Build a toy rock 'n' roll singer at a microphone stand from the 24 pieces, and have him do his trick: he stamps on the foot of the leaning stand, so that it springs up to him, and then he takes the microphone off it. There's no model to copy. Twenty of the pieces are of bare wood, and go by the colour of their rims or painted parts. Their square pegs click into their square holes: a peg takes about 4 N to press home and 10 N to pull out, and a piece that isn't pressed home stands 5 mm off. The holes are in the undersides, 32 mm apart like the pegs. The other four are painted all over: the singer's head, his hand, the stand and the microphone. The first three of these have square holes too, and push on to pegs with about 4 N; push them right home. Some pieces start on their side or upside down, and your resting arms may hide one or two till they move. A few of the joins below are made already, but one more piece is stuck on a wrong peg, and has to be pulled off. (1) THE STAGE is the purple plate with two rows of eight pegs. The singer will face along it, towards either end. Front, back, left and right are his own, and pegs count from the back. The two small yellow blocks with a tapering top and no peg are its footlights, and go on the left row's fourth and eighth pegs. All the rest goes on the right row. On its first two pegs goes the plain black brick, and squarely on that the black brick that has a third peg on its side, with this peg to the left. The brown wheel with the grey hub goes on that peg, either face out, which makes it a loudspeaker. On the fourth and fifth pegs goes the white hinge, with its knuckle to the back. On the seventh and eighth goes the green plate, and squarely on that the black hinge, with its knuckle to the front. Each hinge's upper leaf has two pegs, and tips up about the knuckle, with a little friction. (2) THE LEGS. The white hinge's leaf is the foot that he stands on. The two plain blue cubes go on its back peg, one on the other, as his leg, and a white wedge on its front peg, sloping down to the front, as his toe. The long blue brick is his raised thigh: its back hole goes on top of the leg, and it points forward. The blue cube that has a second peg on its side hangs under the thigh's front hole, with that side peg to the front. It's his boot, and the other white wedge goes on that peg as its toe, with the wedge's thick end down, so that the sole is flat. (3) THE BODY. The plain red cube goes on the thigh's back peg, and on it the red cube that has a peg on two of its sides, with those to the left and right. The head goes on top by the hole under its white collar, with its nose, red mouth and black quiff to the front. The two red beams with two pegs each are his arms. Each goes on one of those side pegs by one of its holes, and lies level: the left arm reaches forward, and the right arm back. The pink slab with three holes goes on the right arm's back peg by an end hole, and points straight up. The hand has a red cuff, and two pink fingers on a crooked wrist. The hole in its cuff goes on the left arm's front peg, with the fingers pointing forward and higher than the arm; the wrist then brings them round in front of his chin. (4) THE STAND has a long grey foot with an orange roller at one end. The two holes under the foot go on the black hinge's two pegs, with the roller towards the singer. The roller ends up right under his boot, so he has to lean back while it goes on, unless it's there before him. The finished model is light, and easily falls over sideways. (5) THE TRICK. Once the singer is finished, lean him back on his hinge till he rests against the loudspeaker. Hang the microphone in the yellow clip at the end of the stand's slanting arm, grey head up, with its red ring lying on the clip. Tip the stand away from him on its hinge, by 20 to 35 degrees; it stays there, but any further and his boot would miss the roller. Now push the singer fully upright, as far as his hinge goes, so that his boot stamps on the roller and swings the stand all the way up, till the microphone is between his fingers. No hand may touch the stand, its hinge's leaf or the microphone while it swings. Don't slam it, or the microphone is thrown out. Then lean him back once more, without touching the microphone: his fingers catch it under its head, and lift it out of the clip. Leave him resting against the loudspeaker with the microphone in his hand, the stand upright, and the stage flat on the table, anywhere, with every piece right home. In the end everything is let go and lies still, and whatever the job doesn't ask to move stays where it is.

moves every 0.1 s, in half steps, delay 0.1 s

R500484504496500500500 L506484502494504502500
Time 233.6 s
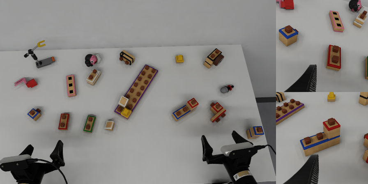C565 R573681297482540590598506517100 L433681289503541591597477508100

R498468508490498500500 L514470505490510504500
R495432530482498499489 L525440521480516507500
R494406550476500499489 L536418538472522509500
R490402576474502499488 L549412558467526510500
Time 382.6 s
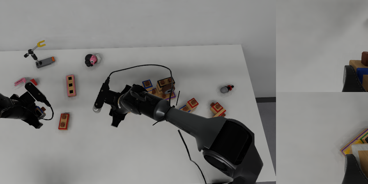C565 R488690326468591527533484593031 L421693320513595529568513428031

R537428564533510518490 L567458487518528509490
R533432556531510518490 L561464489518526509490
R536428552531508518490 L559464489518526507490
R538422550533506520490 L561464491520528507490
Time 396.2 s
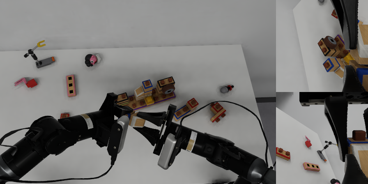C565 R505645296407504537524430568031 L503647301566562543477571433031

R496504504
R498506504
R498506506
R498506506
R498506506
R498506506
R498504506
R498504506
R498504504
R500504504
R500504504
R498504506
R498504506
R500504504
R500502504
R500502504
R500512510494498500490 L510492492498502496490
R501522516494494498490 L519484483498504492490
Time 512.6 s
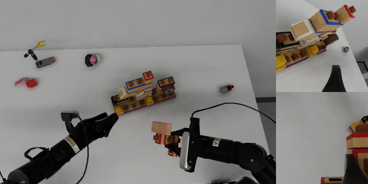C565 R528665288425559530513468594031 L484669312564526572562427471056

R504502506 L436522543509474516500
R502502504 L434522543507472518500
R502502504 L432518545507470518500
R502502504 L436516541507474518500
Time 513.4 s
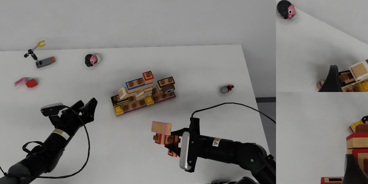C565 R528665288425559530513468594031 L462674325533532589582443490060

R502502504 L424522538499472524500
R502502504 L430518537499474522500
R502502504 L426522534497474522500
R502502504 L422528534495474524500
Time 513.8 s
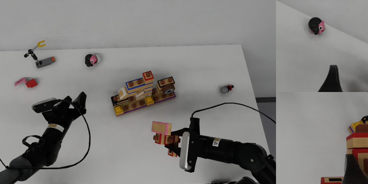C565 R528665288425559530513468594031 L451677331516535592588453502060

R504502506 L428526531495476522500
R504502506 L427526528493474524500
R502502504 L420526530493474524500
R502502504 L423524528493476522500
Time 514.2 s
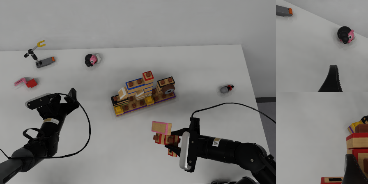C565 R528665288425559530513468594031 L439681336499540592592464517060

R502502504 L421528526491476522500
R502502504 L419530524489474523500
R502502504 L421530522489474521500
R502502504 L419532522487474521500
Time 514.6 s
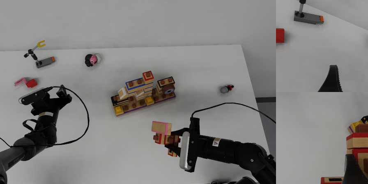C565 R528665288425559530513468594031 L428686340482545587592475531060

R502502504 L417534522485476521500
R502502504 L419534520485476521500
R504502504 L419540518483478521500
R504502506 L419544516483478519500
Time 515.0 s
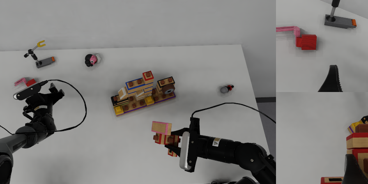C565 R528665288425559530513468594031 L416692344467550580589488544060

R504502504 L423542514483480517500
R502502504 L439530511487484515500
R502502504 L451524512491488512500
R502502502 L461522514494492510500
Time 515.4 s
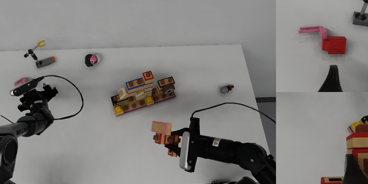C565 R528665288425559530513468594031 L406698346457554572585497553060

R502502504 L463522516496494508500
R502502504 L469518515498496506500
R502502504 L471514511498496506500
R502502504 L478510509500498506500
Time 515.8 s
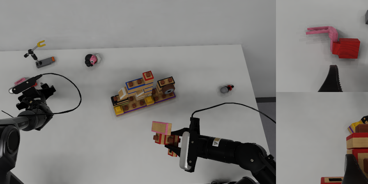C565 R528665288425559530513468594031 L402702349454555570583500555060

R502502504 L480510509500498506500
R502502504 L480510509498498506500
R502502504 L480508509498498506500
R502502504 L482506507500498506500
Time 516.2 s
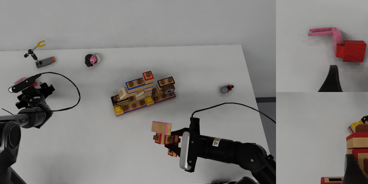C565 R528665288425559530513468594031 L400703351453555569583501556060

R502502504 L486506501
R502502504 L488504499
R502502504 L488500499
R502502504 L488500499
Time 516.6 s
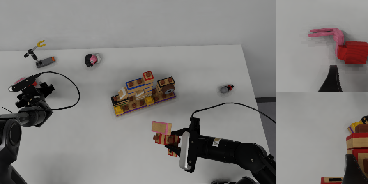C565 R528665289425559531513468594031 L400704351453555569583502556060

R502502504 L490500500
R502504502 L490498500
R502502502 L490498500
R502502502 L490498500
R502504502 L490498500
R502504504 L490498500
R502504502 L490498500
R502504502 L490498500
R502504502 L490498500
R502504502 L492500500
R502504502 L496500500
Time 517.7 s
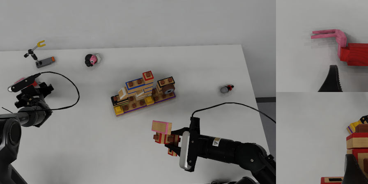C565 R528665289425559531513468594031 L399704351452554569583502556060

R502504502
R502504502
R502504500
hold
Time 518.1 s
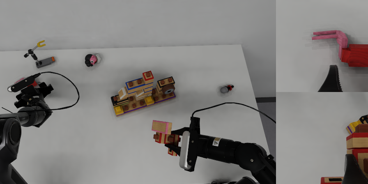C565 R528665289426559531513468594031 L399704351451554569582502556060

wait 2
L491512512
L485520521
L483520525500500498500
L487516523
L489514521
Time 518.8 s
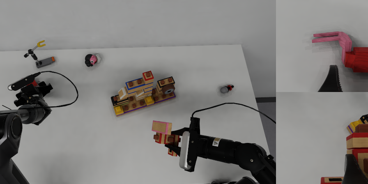C565 R528666289426559531513468594031 L396707354451554569583504556060

L493514518
L495514514
L495512512
L495512512
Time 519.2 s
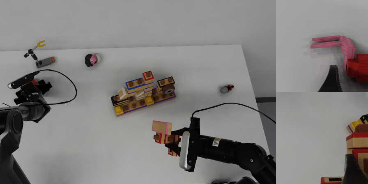C565 R528666289426559531513468594031 L394709357451554569583504556060

L496510510
L500506506
L502504504
L504500502
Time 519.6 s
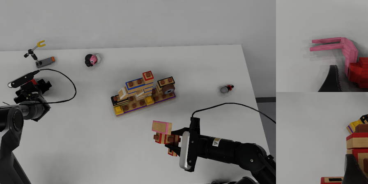C565 R528666289426559531513468594031 L393710358451554569583504556060

L504498502
hold
hold
hold
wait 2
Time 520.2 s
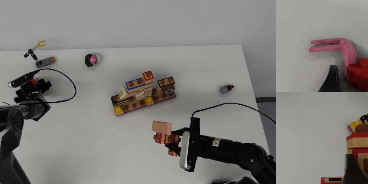C565 R528666289426559531513468594031 L394710358451554569583503556060

hold
hold
hold
hold
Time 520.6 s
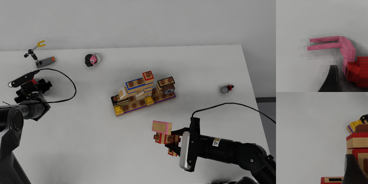C565 R528666289426559531513468594031 L394710358452555569583503556060

hold
hold
hold
L500500500500500500466
L500500500500500502466
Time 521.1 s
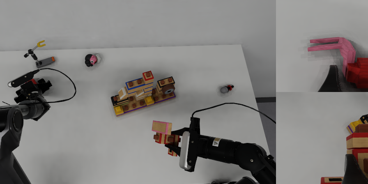C565 R528666289426559531513468594031 L394710358452554569583503556046

L500500500500500502480
L498500500500500500490
L498500500500500500490
L500500500500500500490
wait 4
R500498502494504502490 L500484500
R498496502490506504490 L500468500502500498490
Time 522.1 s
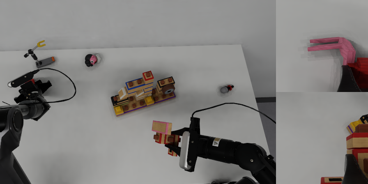C565 R528666289426559531513468594031 L394709358452555568583502556037

R503480478476510509490 L510450496500502498490
R510464454465510512490 L518444491498504498490
R522470449466512504490 L539444488500512498490
R532486454470510495490 L559450487502518496490
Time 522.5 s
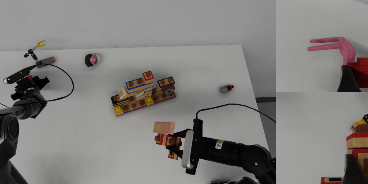C565 R530662284424560526520483596031 L396699358453554570583500555037

R538500464475512487490 L573456485504522496490
R529502479483510489490 L555472491502518496490
R524506497486514489490 L557474487502518496490
R521510513489520487490 L563472479502520494490
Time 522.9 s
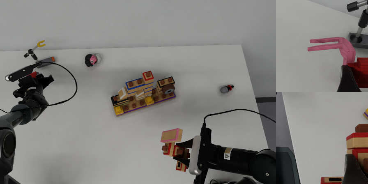C565 R535663279429567524525492597031 L405691357462552576588496547037

R523512523487524487490 L575466476502524494490
R521512529486526489490 L579466472502526494490
R516512535488528489490 L580468468502528494490
R516512537488530491490 L578470466502526494490
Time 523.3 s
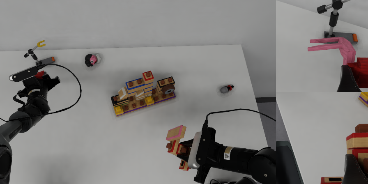C565 R538666282437573527537497593031 L417684353474551582593491535037

R514510541488532493490 L578474462502528494490
R512510541490530494490 L580478460500528494490
R512508541490530494490 L578480458500528494490
R512508543492532496490 L578484454498528496490
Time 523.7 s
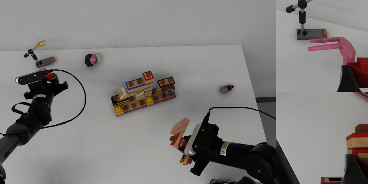C565 R541669287445578531552502586031 L430678347489550586597487520037

R512506543494532496490 L577486450498528496490
R510506545494532496490 L575488448496528498490
R508504544494532498490 L573494443496530498490
R504502544496532500490 L571496439496530498490
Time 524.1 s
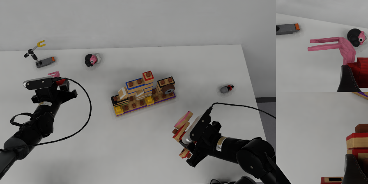C565 R543671293453581536566505575031 L442674339504549587599484505037

R502500544496532500490 L569500437494530498490
R496500540496532504490 L567502435494530500490
R492500538494530508490 L563506431494532502490
R488498535494530510490 L562508429492532502490
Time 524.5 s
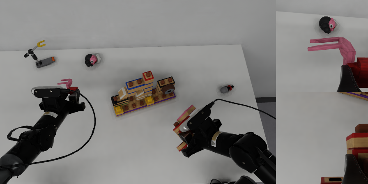C565 R543673298459582540578509562031 L454672329519550584598483488037

R482498531491528512490 L558512427492532504490
R479498527491528514490 L556516425492532506490
R479498523491526514490 L550518426492530506490
R477500521489526515490 L546522424490530508490
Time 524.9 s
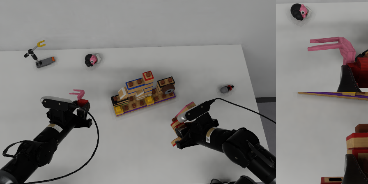C565 R540674300459582540585519548031 L464672318533553578594483471037

R475500519487526517490 L542524422489532512490
R475498517487524515490 L536526426489530514490
R471498515485526517490 L530530423489530517490
R469500513481528519490 L526532419489530519490
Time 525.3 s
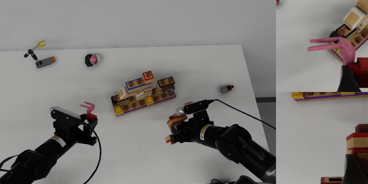C565 R538676302459583538590528534031 L471674306544558568588486455037

R473498511485524517490 L517530435491524518490
R471500511483524519490 L511530438493524522490
R467500510481528519490 L507532434493528528490
R465502510477532523490 L503530438496528534490
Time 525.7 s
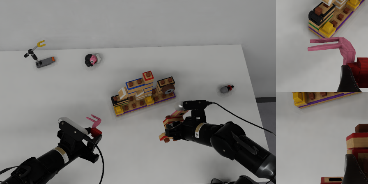C565 R534677303457583535590540518031 L474678294548566558581494441037

R465502510475536523490 L497526448500526540490
R464502508475534523490 L499510470508520542490
R464502508475534523490 L504494490514518543490
R464502508475534523490 L519474511524512539490
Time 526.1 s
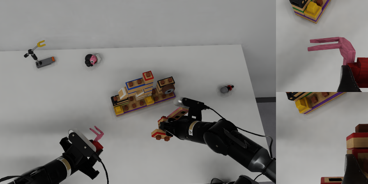C565 R529679303454583532586551493031 L475679287541574554571512430037

R466502508473536523490 L531464522530510538490
R468500508475532519490 L547458526533506530490
R472500509477530517490 L559454527533504524490
R476500507481524513490 L559460523529502517490
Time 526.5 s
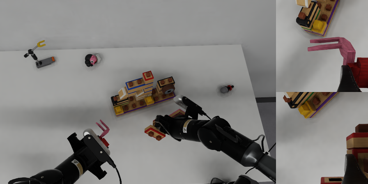C565 R525680303451582529577556470031 L483672290532571563562535430037

R478500507483524513490 L565464519529500513490
R478500507483522513490 L565470515527500511490
R480500507485520511490 L561472513526500509490
R482498507488516509490 L552478510522500507490
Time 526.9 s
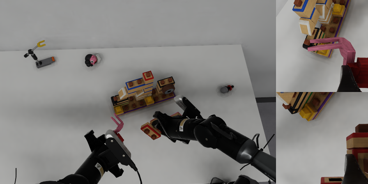C565 R523681303449582527568557455031 L494667292529563572558548434037

R484498507490516508490 L541490512516500505490
R486498507490514506490 L533500516512500505490
R486498507492514506490 L529506517510500502490
R488498507494510504490 L525506515508500502490
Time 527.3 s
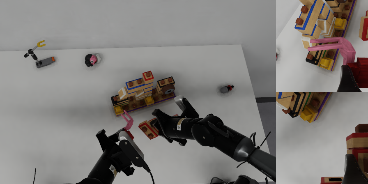C565 R521682303449582526562556446031 L500665293528559576557553437037

R490498508496508504490 L523506513506500502490
R490498508496508504490 L523506513506502500490
R490498508496508504490 L521506513
R490498508496508504490 L521506513
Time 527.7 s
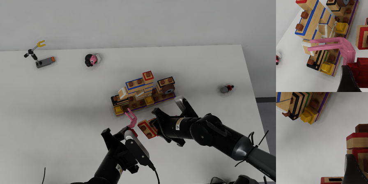C565 R521682303449582526559555441031 L503666295528557577557555439037

R490498508496506504490 L520506509504502500490
R492496506 L516506507
R492496506 L510504504
R494496508 L508504504
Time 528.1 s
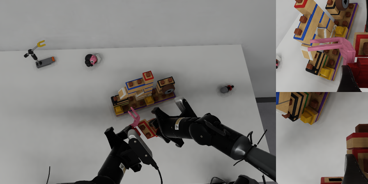C565 R520682303448582525557555439031 L505666295528557577556555439037

R494496508 L508504504
R494496508 L508504504
R496496508 L508504502
R496496508 L506504502
R496496506 L506504502
R494498506 L506504504
R494496506 L506504504
R496496508 L506504502
R496496508 L506504502
R496496508 L506504502
R496496506 L512508507
R496498506 L516510509
R496498506 L520512509502500502490
R496498504 L520512509
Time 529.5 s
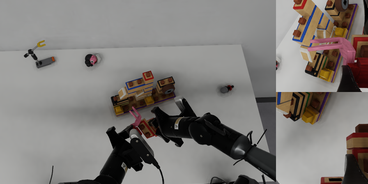C565 R520682303448582525557555439031 L506667296528556578556556439037

R496498504 L516510509
R498498504 L512506511500498498490
R498498504 L510504510
R498498504 L508504508
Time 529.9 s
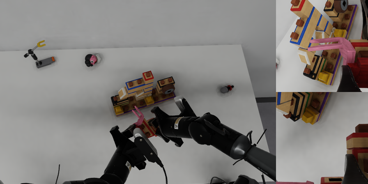C565 R520682303448582525557555439031 L508668297528556578557556439037

R498498504 L506504506
R498498504 L506502504
R498500504 L506502502
L504502502
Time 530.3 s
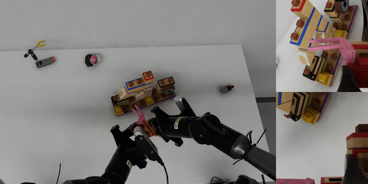C565 R519682304448581525557555439031 L508668298528556578557555440037

L504504502
L504504502
L504504502
L504504502
L504504502
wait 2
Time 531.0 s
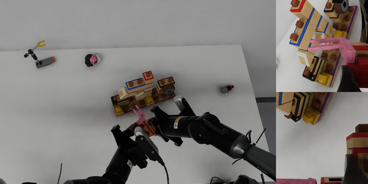C565 R519682304448581525556555439031 L508669298528556578557556440037

hold
hold
L502502506
L504504510500502502490
L504504510
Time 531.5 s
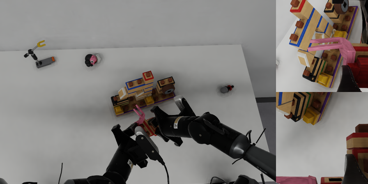C565 R519682304448581525556555439031 L509669299528556578557556439037

L504504508
L504502508500500500490
L504502508
L502502506
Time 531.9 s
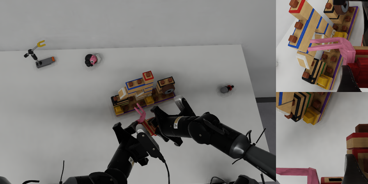C565 R519682304448581525556555439031 L509670300528557578557555439037

L502502504
hold
L500500500
L498498498
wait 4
R496492496502496500490 L496512506500500506490
R490484494502494502490 L491524512500500510490
R488482489502494502490 L491526516500500510490
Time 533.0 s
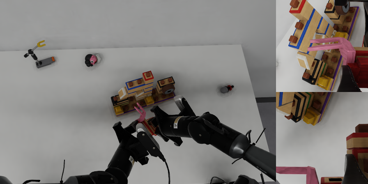C565 R519682304448582525557555439031 L509670301527557578557556440037

R487480487502494504490 L493528516500498508490
R485480483502492504490 L489530515500496510490
R483478481502490504490 L487530513498496510490
R485478483502492506490 L487526511498496508490
